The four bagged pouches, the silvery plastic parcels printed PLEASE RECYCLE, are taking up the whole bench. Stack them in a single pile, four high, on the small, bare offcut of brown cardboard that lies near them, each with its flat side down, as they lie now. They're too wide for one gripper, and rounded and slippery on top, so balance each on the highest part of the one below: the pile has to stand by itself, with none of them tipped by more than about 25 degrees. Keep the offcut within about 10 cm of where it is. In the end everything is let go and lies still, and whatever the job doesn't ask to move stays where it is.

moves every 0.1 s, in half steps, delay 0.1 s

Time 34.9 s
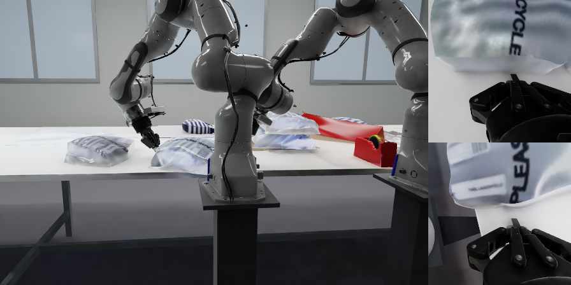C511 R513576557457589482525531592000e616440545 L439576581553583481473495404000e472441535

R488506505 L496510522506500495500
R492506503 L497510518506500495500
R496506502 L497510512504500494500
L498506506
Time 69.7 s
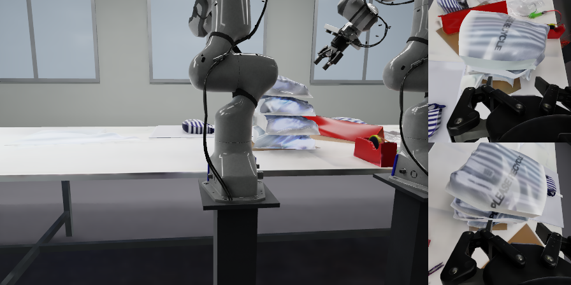C511 R623483658437577513482469593089e661417530 L531484647559580510516501401088e504420521

R508500495 L490496495
R502502494 L500496498
R500502496 L504498500
L504500502
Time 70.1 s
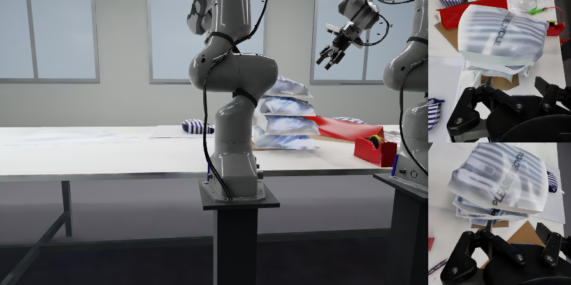C511 R625483657439578514483470594089e661417529 L529484646556582509517499401088e504420521

R500502502 L502502502
R500502506
R500502506
R498502506
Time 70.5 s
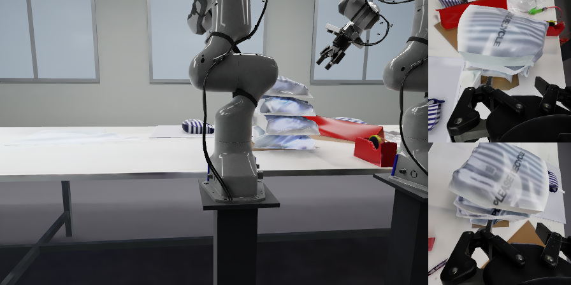C511 R625483657439578514483470594089e661417528 L529483646556582509517499401088e504420520

R498500504
R498500504
R496500502
R496500502
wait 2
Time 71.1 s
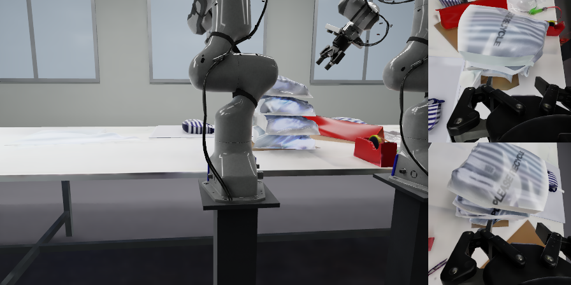C511 R625483657439578514483470594089e661417529 L529483646556582509517499401088e504420520

hold
hold
hold
hold
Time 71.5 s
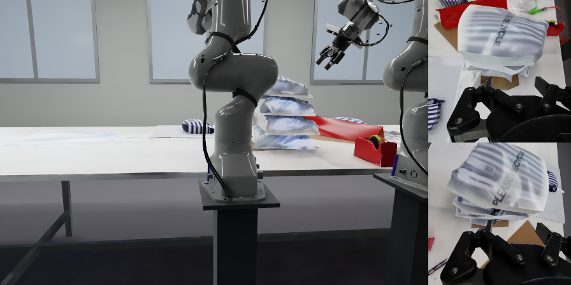C511 R625483657439578514483470594089e661417529 L529484646556582509517499401088e504420521

hold
hold
hold
hold
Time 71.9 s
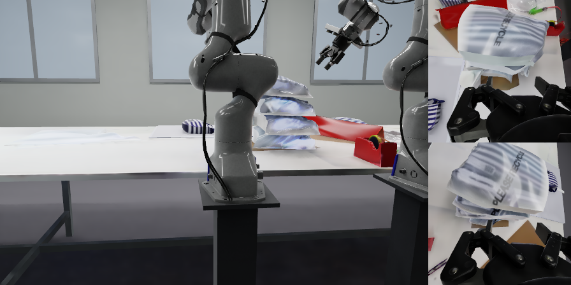C511 R625483657439578514483470594089e661417529 L529484646556582509517499401088e504420521

done
